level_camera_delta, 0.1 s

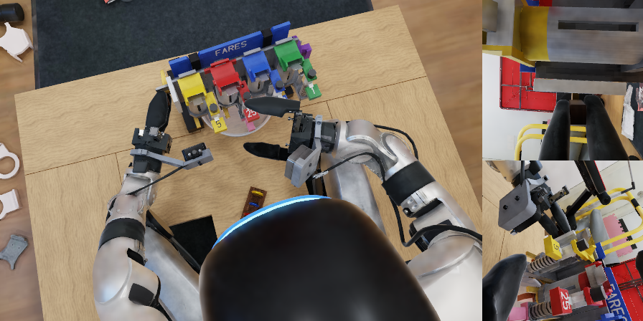R 18 566 188, -98 8 18, 2 -86 51, 85. L -140 618 253, 19 -6 98, 0 100 6, 12. Camera 942, 0 97 22, 100 0 0

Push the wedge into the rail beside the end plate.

R500500500500500500499 L503503498498501500488
